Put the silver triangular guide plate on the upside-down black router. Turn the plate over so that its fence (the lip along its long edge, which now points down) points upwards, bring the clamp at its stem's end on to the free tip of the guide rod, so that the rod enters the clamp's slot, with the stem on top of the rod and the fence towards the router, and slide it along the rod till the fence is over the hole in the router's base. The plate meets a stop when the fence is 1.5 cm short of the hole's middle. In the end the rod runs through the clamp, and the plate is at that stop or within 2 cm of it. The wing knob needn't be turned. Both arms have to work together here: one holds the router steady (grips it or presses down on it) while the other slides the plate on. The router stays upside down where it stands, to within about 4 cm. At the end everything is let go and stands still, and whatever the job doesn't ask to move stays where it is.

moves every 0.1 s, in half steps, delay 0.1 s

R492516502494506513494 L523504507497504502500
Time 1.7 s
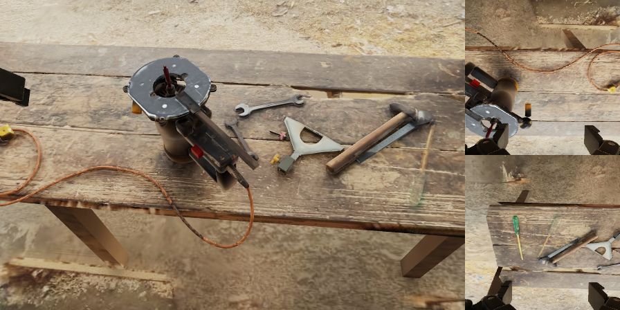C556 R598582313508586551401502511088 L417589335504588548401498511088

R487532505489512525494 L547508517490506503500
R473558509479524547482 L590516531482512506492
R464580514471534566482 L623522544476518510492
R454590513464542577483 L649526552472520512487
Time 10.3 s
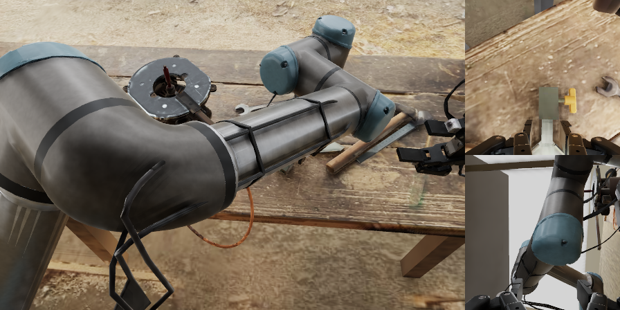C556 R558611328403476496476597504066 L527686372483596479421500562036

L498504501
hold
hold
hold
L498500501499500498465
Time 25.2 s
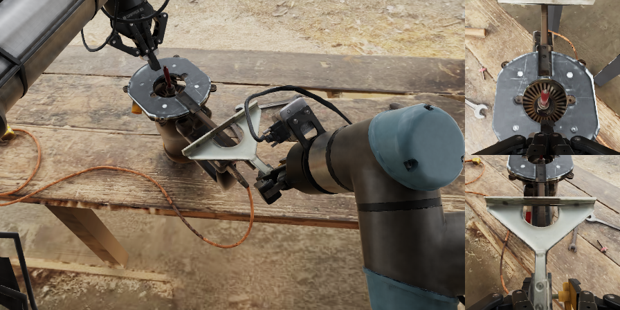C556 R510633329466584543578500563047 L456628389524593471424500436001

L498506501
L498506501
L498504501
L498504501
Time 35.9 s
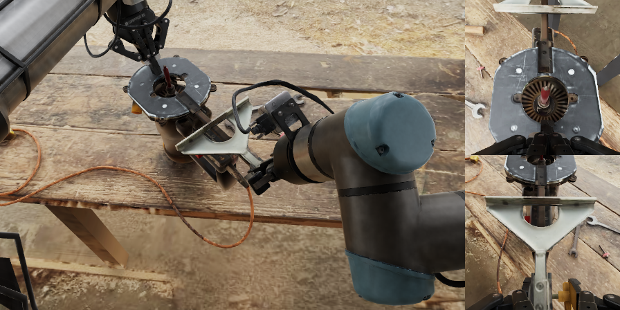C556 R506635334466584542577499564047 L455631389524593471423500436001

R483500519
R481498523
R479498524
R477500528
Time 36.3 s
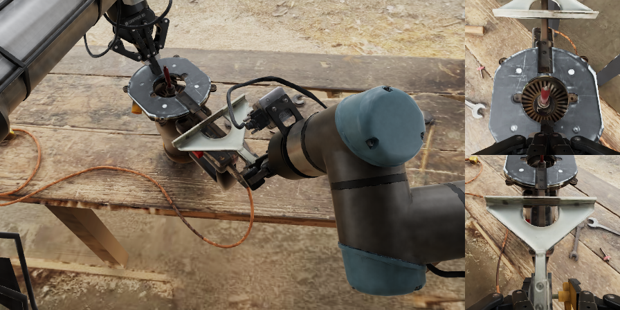C556 R504635336467584542577499564047 L455631389524593471423500436001

R473500530
R471500533
R466500541
R458500548
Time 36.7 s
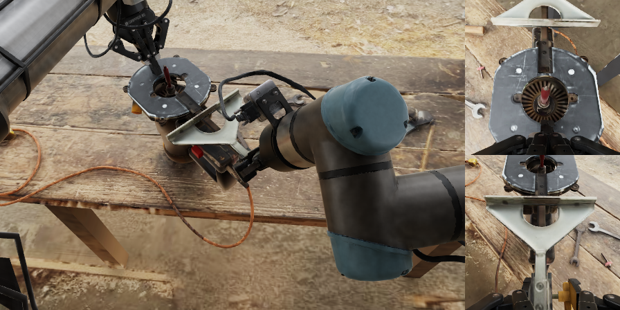C556 R501635340467584542577499564047 L455631389524593471423500436001

R454500552
R450500557
R449500560
R448500561
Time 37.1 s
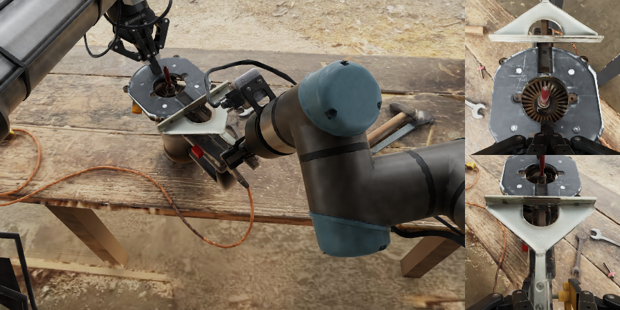C556 R496635346467584542577499564047 L456631389524593471423500436001

R448500561
R448500561
R454500552
R462500543
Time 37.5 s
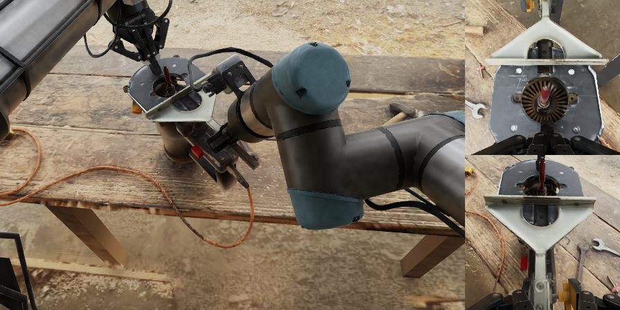C556 R490635353467584542577499564047 L456631389524593471423500436001

R473500530
R482500520
R490500511
R494500506
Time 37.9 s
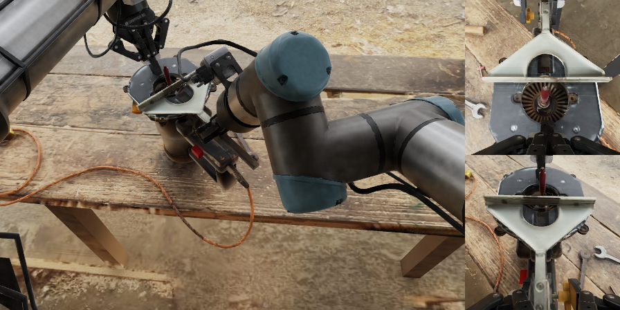C556 R486636358467584542577499564047 L456631389524593471423500436001

hold
hold
hold
hold
R500500500500500500520 L498492501
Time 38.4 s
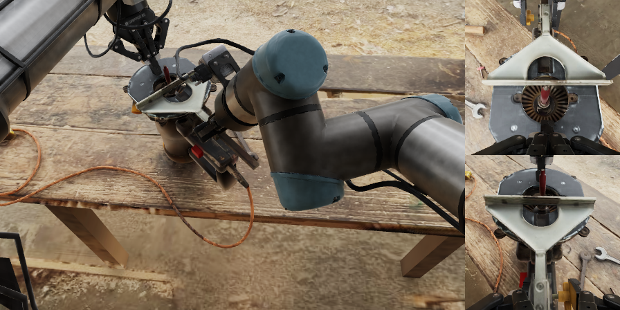C556 R486636358467584542577499564047 L456631389524593471423500436001

R500500500500500500520 L497484502
R500500500500500500520 L498468504
R500500500500500500520 L497454506
R502492496500500500517 L495444507
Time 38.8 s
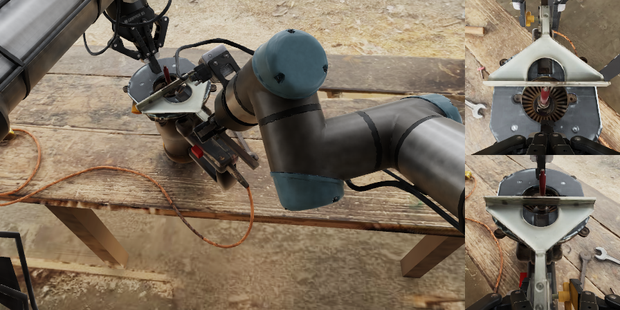C556 R486636358467584542577499564057 L455629389524593471423500436001

R507486491 L492440507
R511472487 L492436507
R517460481 L492436507
R527438470 L492434507
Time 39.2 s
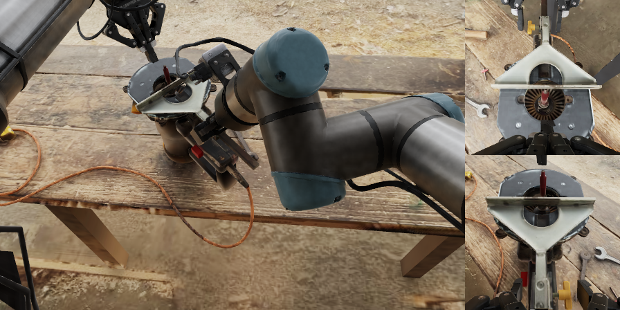C556 R486634357467584542577499564066 L455622390524593471423500436001

R534418459 L492434507
R538408454 L492438507
R539406452 L494444506
R534416459 L494454506
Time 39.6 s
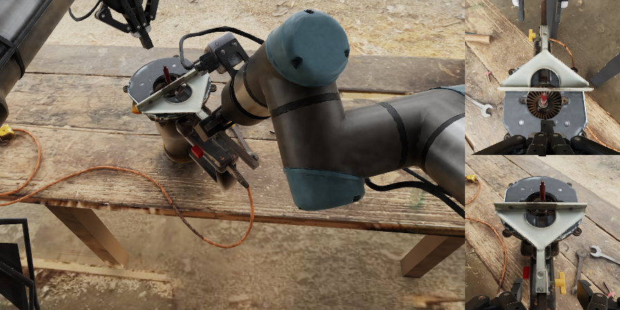C556 R490626353467584542577499564066 L454615391524593471423500436001

R528430465 L496462505
R519450477 L498474504
R513468486 L497484502
R508482493 L497490502
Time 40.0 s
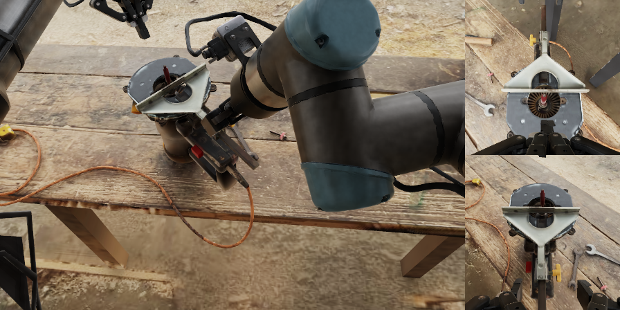C556 R493617349467584542577499564066 L454610391524593471423500436001

R504490495 L498494501
R503494498
R502496499
hold
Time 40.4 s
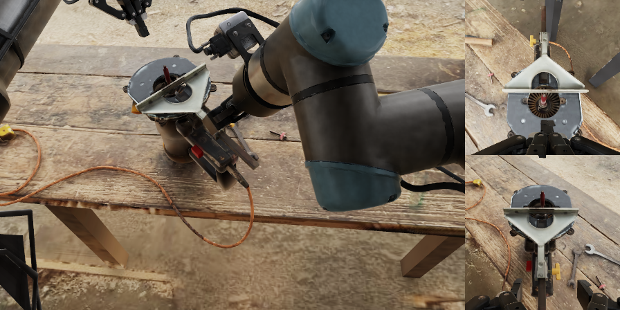C556 R494616348467584542577499564066 L454609391524593471423500436001

hold
hold
hold
hold
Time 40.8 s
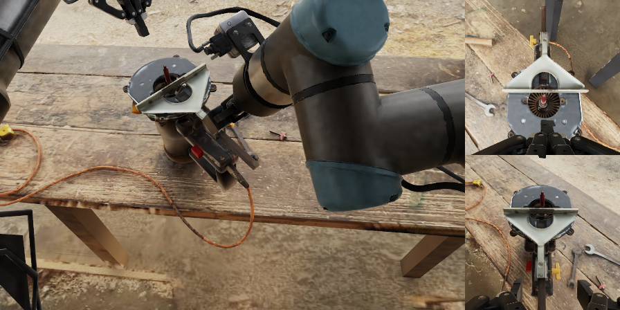C556 R494615348467584542577499564066 L454609391524593471423500436001

hold
hold
hold
hold
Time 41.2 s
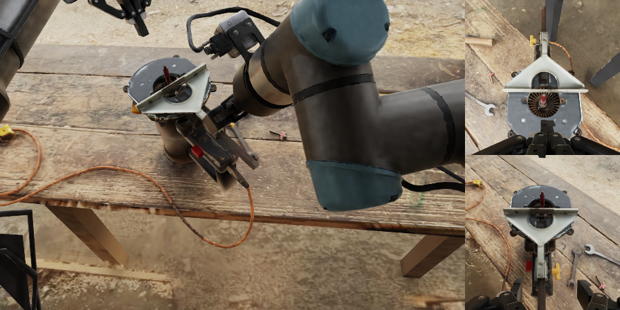C556 R494615348467584542577499564066 L454609391524593471423500436001

hold
hold
hold
hold
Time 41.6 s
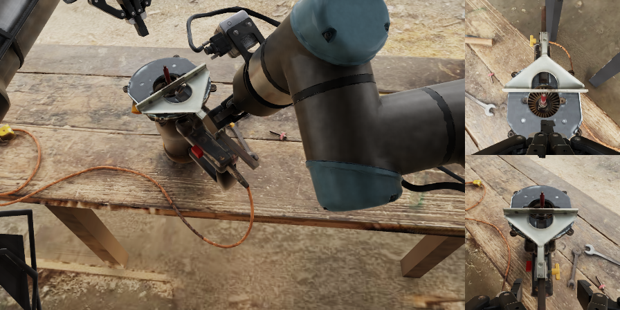C556 R494615348467584542577499564066 L454609391524593471423500436001

done
